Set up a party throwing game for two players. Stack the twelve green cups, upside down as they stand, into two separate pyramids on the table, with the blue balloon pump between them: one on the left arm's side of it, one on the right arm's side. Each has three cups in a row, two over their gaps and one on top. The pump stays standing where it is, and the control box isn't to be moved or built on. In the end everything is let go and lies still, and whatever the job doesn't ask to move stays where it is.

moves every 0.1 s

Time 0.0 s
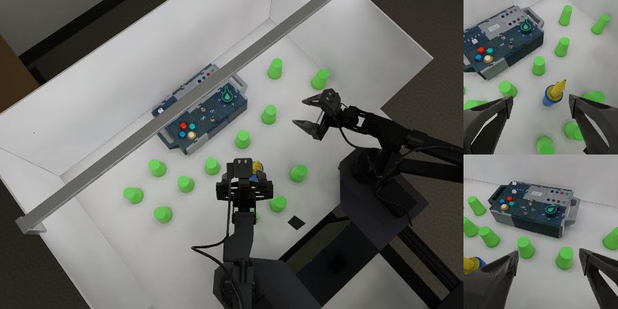C576 R551740354423552538546503589070 L514735303504577563400505500070

R499507513498506496500 L493507502497494500500
R498513526496513492500 L485515504493489500500
R497515534495516490500 L481520506491486500500
R495512538496516489500 L479517508492485500500
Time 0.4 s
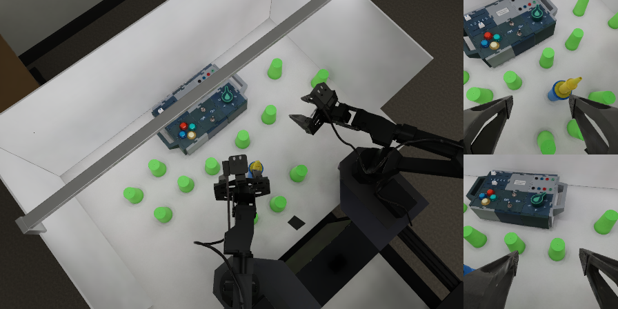C576 R551747362435562544559504581070 L509742304497583555401505488070

R496511540495517490500 L477514510493484500500
R496510541494518491500 L476513511493484499500
R497510541494518492500 L476514511493483499500
R497510541493518492500 L477514512493483498500
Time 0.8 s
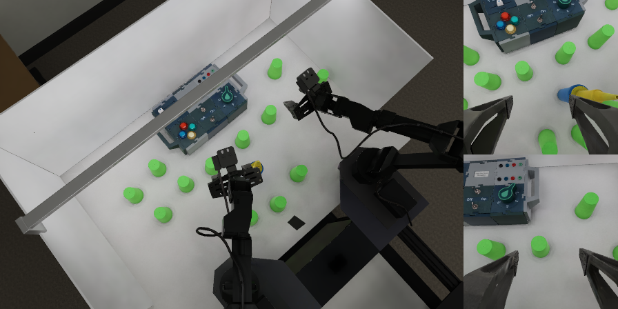C576 R552755374455574549575502566070 L502750307489589544405504468070

R496510541492518493500 L478514512493484498500
R496510541492519493500 L477514512493484497500
R496509541491519495500 L478514512494483497500
R496509540491519495500 L478514513494483497500
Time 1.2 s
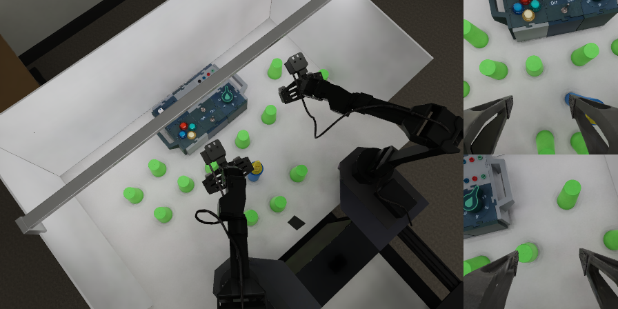C576 R552763387474584547588500548070 L495758310485594531413503451070

R496509540490519496500 L478514513494483497500
R496509540490519497500 L478514514494483496500
R497508540490520498500 L479514514495483495500
R497508540490520499500 L479514514495483495500
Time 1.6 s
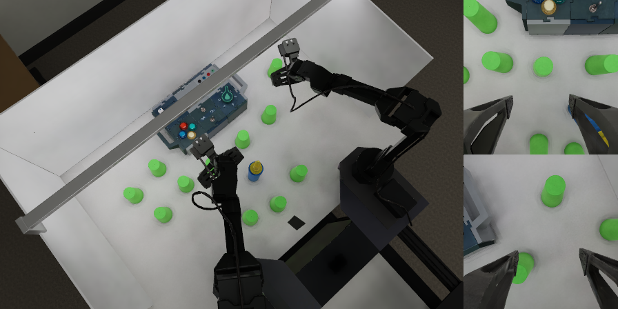C576 R552770397489591540596499530070 L488765314485597520423501437070

R496509539490519499500 L480514515495483495500
R496508540490519500500 L482515516495483494500
R496507539489519501500 L483514517496483494500
R497507539489520501500 L484514517497483494500
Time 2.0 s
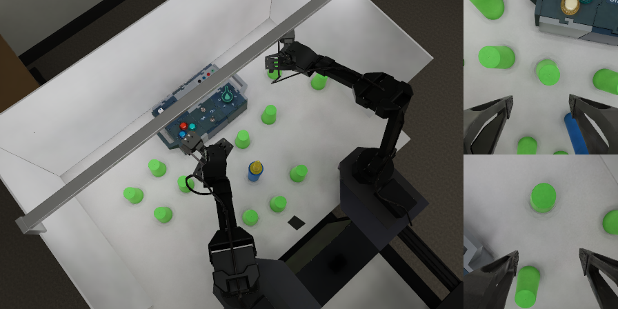C576 R552779409501597524600498505070 L482775319490599508438500422070

R497507539490520502500 L484514517497483493500
R496507537490519503500 L485514517497483493500
R497499527495512503500 L488506512499488496500
R498498523496511503500 L491504511500490496500
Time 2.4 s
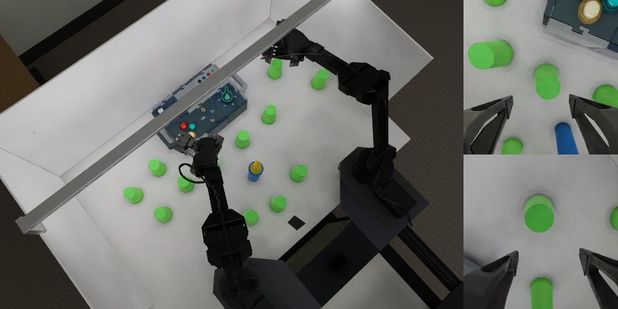C576 R552787417504599510599497486070 L478783323497600501451499413070

R496497521496511504500 L493504511500490496500
R497498521496511504500 L493505510500490496500
R499494520498509504500 L493501509501491498500
R499493515500507503500 L494499507502493499500
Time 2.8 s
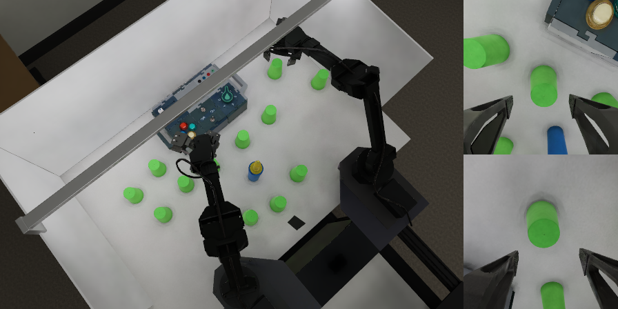C576 R551793421504600502597497476070 L477787324501600498459499409070

R499492511501505503500 L494498506502495499500
R498491509501504503500 L494498505502496499500
R499491509502504503500 L493497505502497500500
R499490510502504502500 L495497506503497500500
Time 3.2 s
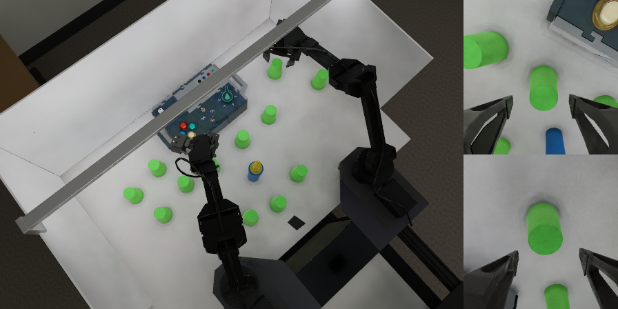C576 R551796421503600500596497472070 L477790324503600497461498408070

R500490510502504502500 L495497506503497500500
R499488510502503503500 L494496505503496500500
R500486509503502503500 L494494505502497501500
R500483509503502502500 L494492504502497501500
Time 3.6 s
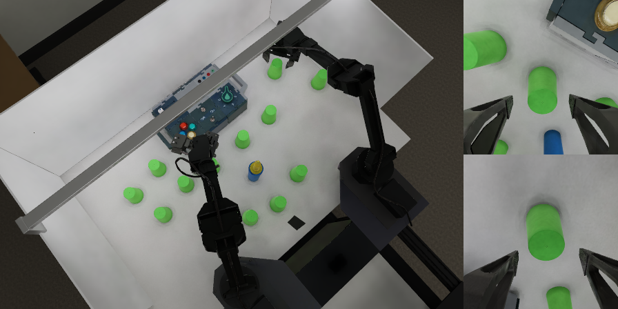C576 R551798422503600498596497471070 L477792325504600497463499407070

R499482508504501502500 L494491504503498501500
R500483507503501502500 L495490505503498501500
R499482508504501502500 L495490504503498501500
R500482508504501502500 L495491503
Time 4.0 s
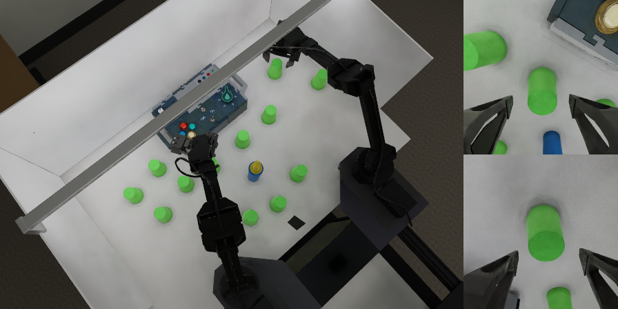C576 R551797422503600499595497470070 L476791325503600498464499407070

R499483506503501502500 L496491503
R499488504 L497493503
R499494502 L499494503
R500497501 L500497502
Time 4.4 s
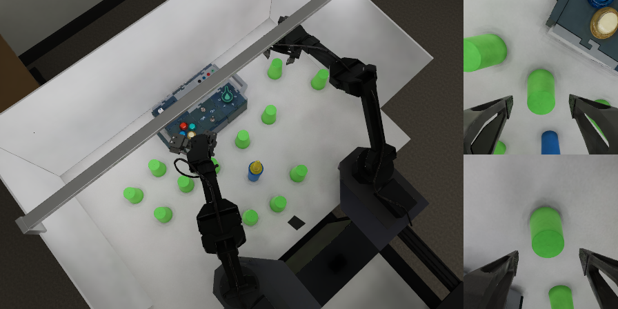C576 R551794424501600501595499470070 L475790325503600499465501407070

hold
hold
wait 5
R500513499 L507513497
R501526499 L515526494
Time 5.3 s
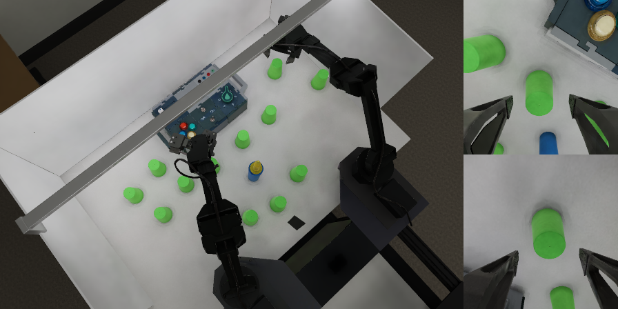C576 R550794425500600503595501469070 L475790326502600502466502406070

R502528498 L516527492
R504538495 L516533491497502499500
R504545493497500498500 L515541490496502499500
R504541493497500498500 L511537490496501499500
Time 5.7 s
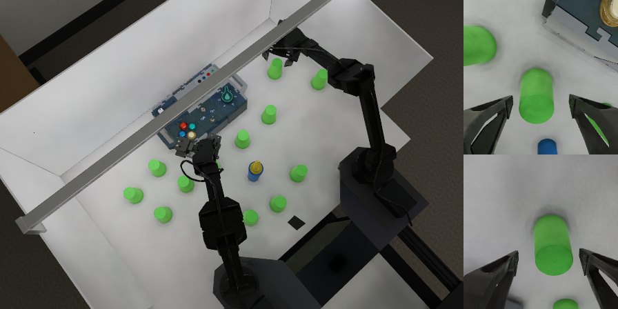C576 R550801425499600504595503469070 L479797326502600503465503406070

R504532493497500498500 L509529491496501499500
R504524493497500498500 L506519491497501499500
R504519492497500498500 L506514491497501499500
R505517492497500498500 L506512491496501499500
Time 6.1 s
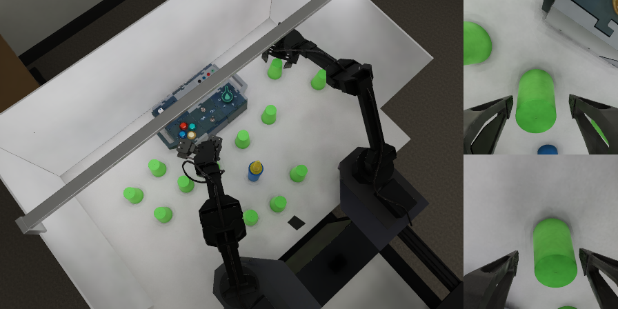C576 R550805426498600505595503469070 L479802326502600503465504406070

R505516492496500497500 L506512491496501499500
R504515493497500498500 L506512491496501499500
R504515494497500498460 L506511492496501499460
R503511495498500498460 L505508494497500499460
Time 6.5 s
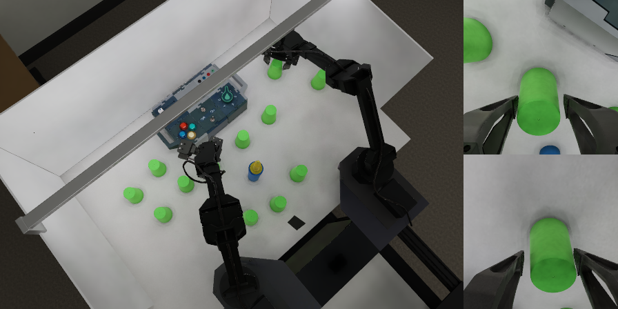C576 R550807425499600503595502469053 L480803325502600501465502406053

R502507496498500499460 L503505496498500499460
R502506496498500499460 L503504496499500499460
R502506497498500499460 L502504497499500500460
R501505498499500499460 L501503497499500500460
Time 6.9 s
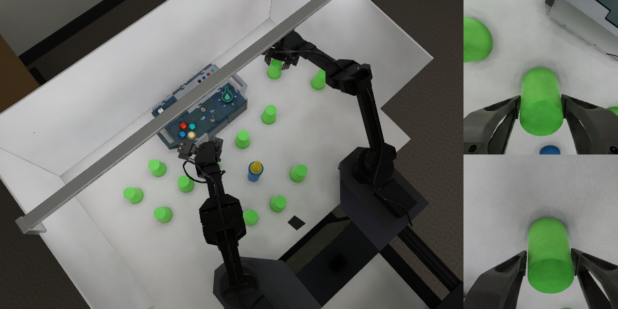C576 R551807425499600503595501469050 L480804324503600501465502406050

R501493498 L501490498
R500480498 L501477499
R500468498 L500466498499499500490
R498456501 L498456502502497500490
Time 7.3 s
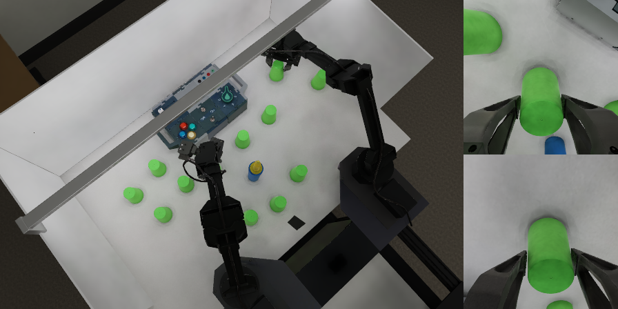C576 R553805422503600498595497469050 L481799321504600496465498406050

R495460505504501502490 L497464506504497501490
R494471506504501503490 L496476508504498501490
R494481506504500502490 L496486508504499501490
R494482506503499502490 L496488508503499501490
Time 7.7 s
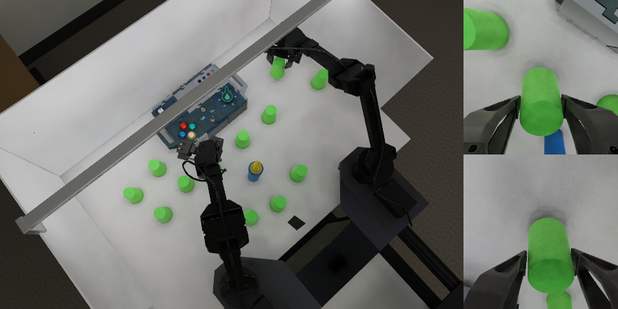C576 R553800422503600498595497468050 L481795321504600496467498406050

R494482506503499502490 L497488508504499501490
R494483506504499503490 L496488509504499501490
R495487504503500502490 L496491506
R496491503 L497495504
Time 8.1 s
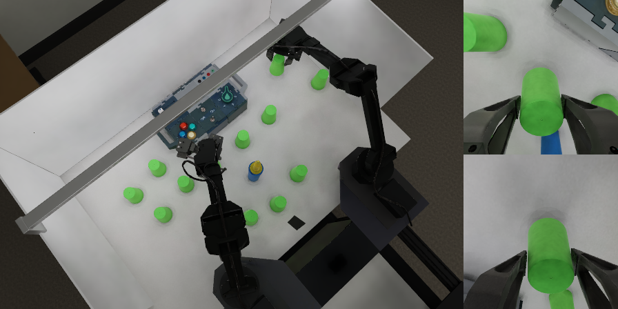C576 R552797423501600501595499468050 L481792323503600499467500406050

R499497501 L499497503
R499498501 L499499501
hold
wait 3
R505499486500501500490 L500500492500497500490
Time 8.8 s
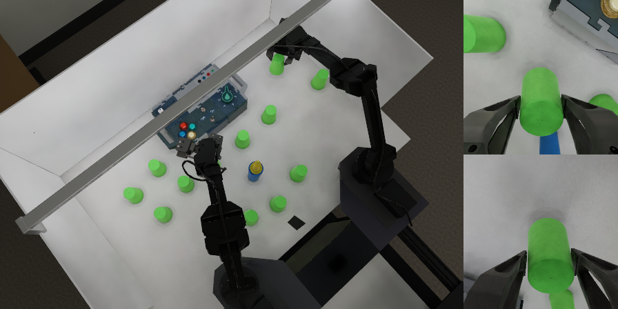C576 R552796423501600502594500467050 L481791323503600500468501405050

R510498472500503500490 L500500484500494500490
R509501471 L501502483499495499490
R509505466499502499490 L500504479498494499490
R513507460498502499490 L501504475498493499490
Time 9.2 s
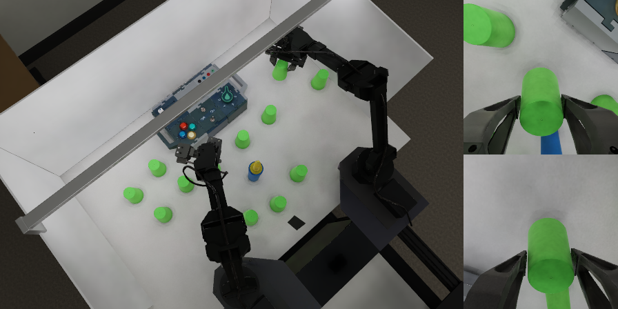C576 R554794416500600503593501464050 L481791319503600501473502404050

R515505458498503499490 L501504472498492499490
R516506456498503499490 L502505471498491499490
R517508454498503499490 L502506470498491500490
R517508454498503498490 L502506469498491500490
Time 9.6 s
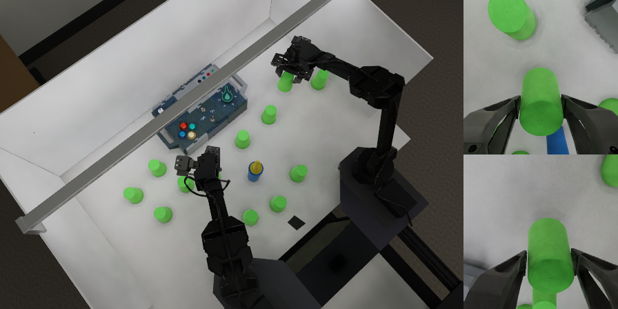C576 R560793401499600504591502459050 L481790310502600502485502401050

R517509455498503498490 L502507469498492499490
R517509454498503498490 L501507469498492499490
R518510455497503498490 L501508469497491499490
R518511454497503498490 L502509469498491499490
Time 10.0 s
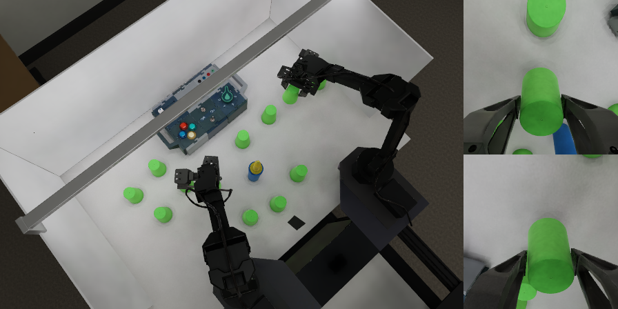C576 R564792387499600504589503454050 L480791302502600503495503400050

R518512453497503498490 L503510468497491499490
R518512454497503498490 L503511468497491499490
R519514453497503497490 L503515471497492499490
R520516453497504497490 L502517473497492499490
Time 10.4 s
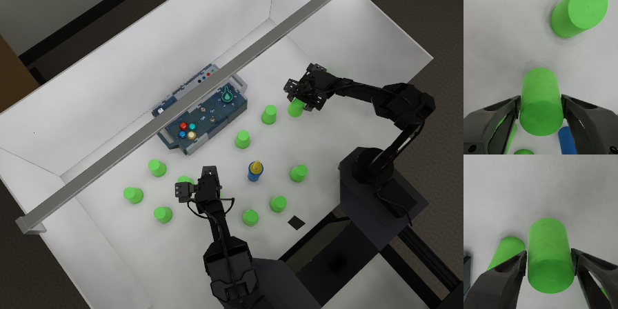C576 R569793373498600505586504450050 L480792294502600503506503400050

R520517453496503497490 L502519473497492499490
R519522458496502497490 L502520480497493499490
R516525465497502496490 L501520485497495499490
R515526470497502496490 L502520488497496499490
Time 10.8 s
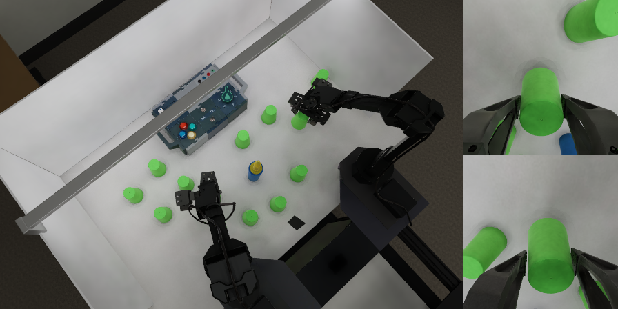C576 R572796362498600505584505446050 L480796290501600505513505401050

R514524473496501496490 L503520487496497498490
R513520479496500496490 L502517488495498498490
R511520485496500496490 L503516488495498498490
R509520488497500496490 L503516489496499498490
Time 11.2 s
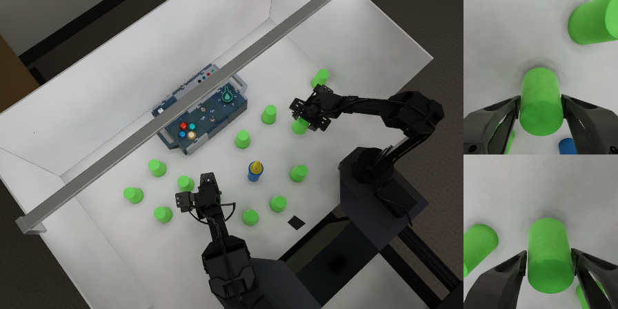C576 R573799359497600505583506445050 L480798290501600505516505401050

R509522489496500496490 L503516489496499498490
R510523489496499495490 L502516489495499498490
R511523490496500495490 L503516488495500498490
R511523489496500495490 L503515489495500499490
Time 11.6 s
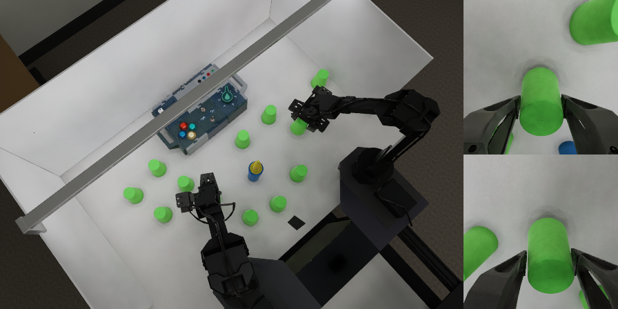C576 R573802359496600506583506444050 L480800290502600505516504401050

R511521488495500495490 L503513490496500499490
R511519488495499495490 L503512489496500498490
R512516488495499495490 L504511489496500498490
R512515489496499495490 L504511488495500498490
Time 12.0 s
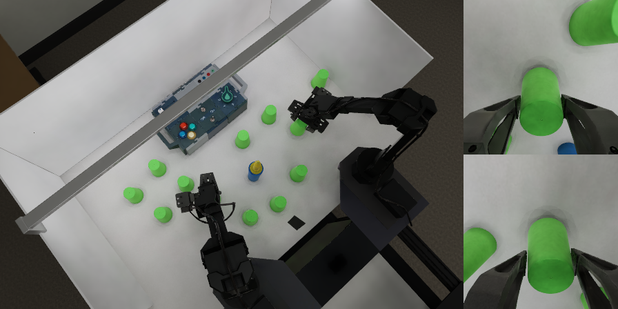C576 R572804359496600505583506444050 L479801290502600505517505402050

R512515488496499495490 L504510488495500498490
R512515488496499495490 L503510488495500498490
R508510492497499496490 L503508491497500499490
R505505495498499498490 L502505494
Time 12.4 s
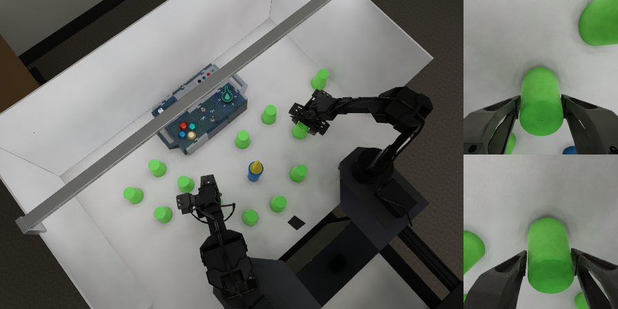C576 R575806357500600503583502444050 L480803288503600502517501401050

R503503497 L501502497
R501501498 L500501498
R501501499 L501501499
L500501499
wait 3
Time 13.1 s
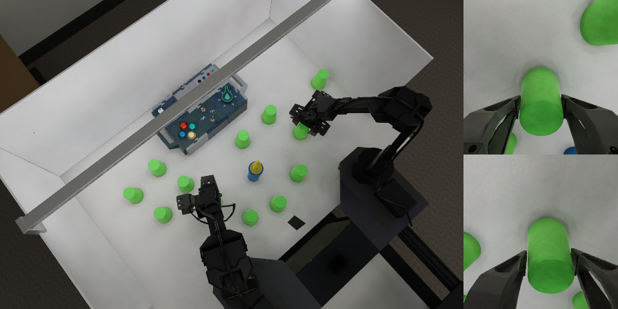C576 R575807356500600502583501445050 L480803288503600502517501401050

R500499501500500500514 L500501500500501500514
R500499501500500500512 L500501499499501500512
R500500500500500500509 L500501499499500500510
hold
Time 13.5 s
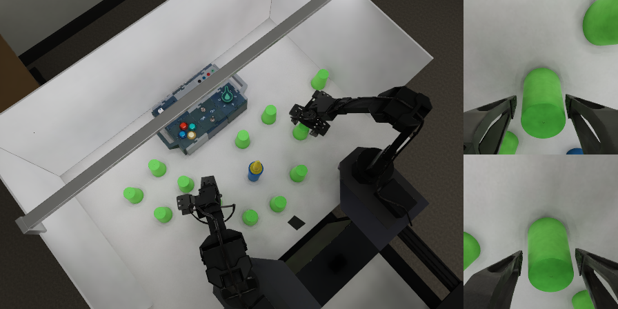C576 R575807356500600502583501445060 L480804287503600501516500401061

L500499502
L500499502
R500482500500500500509 L500481501501500500509
R500464500500501500509 L500463501501500500509
R485455508501504500506 L487454510502496500505
R470456517501507501500 L474455518502493500500
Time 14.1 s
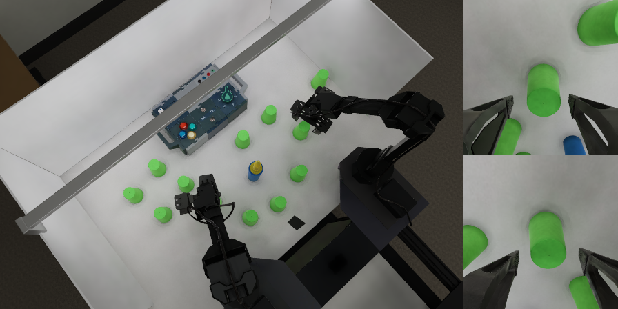C576 R574797356502600500581499442069 L479794287504600500519499402069

R462468520501508501500 L464466521502491501500
R460477521501508502500 L461475523502491501500
R462485519501507501500 L464482521502493501500
R461488520501507501500 L464488520501494501500
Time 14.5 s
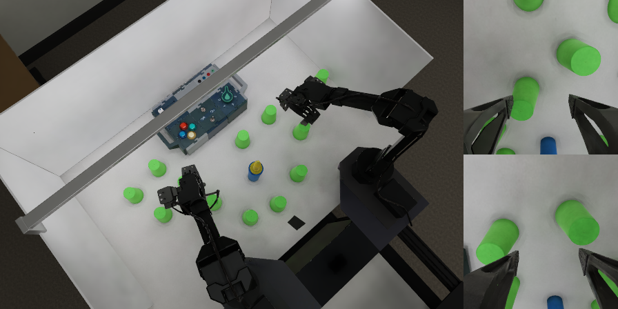C576 R562790362502600500575499434069 L466786293503600501529500404069

R460490521501507501500 L462489522501493501500
R461491520501506501500 L463491521501494501500
R465496517501506501500 L467496518501494501500
R470500514501505502500 L472500516502495501500
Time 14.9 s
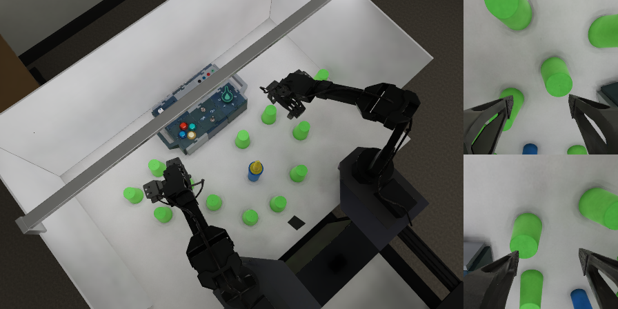C576 R551789368503600500570498429069 L455786298503600500536499407069

R475502512501504502500 L477501514502496501500
R479500511502504502500 L481500512502496501500
R483498508502503501500 L485499510501497501500
R488500505 L490501507
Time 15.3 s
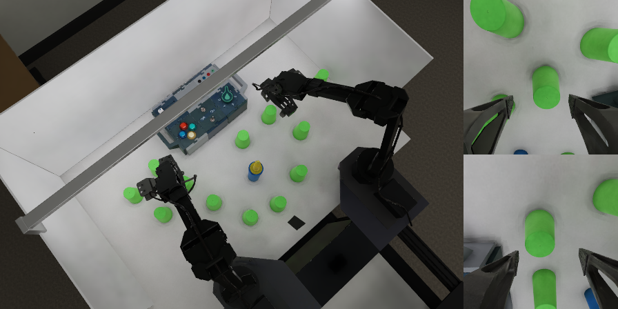C576 R546792370503600500567498426069 L450788300504600500539499408069

R491502504 L494502506
R492502505 L494503505
R493502504502501502500 L494503505502498502500
R493502504502502502500 L495503505502498502500
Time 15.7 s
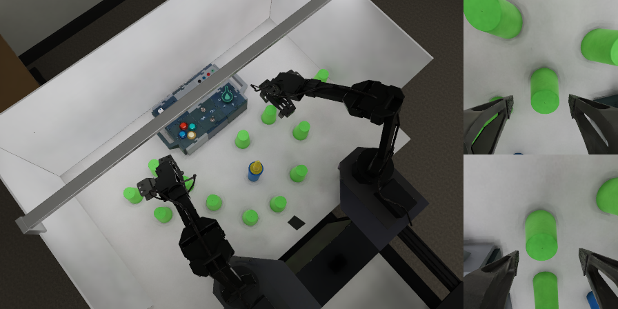C576 R545794370503600500567498426069 L449790301504600500540499408069

R493503503 L495503504
R495500503 L497501503
R495498502 L497499502
R495496502 L497497501
